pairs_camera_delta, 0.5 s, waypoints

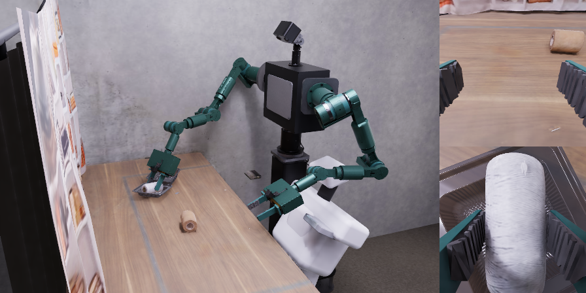R -312 184 1884, -39 91 -15, -76 -22 61, 51. L 137 245 1518, -87 47 -16, -34 -33 88, 80. Camera 866, 0 -94 -34

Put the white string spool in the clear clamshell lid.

R: position x=-1 y=-2 z=-2 rotation rx=-0.5 ry=+0.2 rz=+0.4 grip=+11 | L: position x=+1 y=+1 z=+2 rotation rx=+0.0 ry=+0.0 rz=-0.1
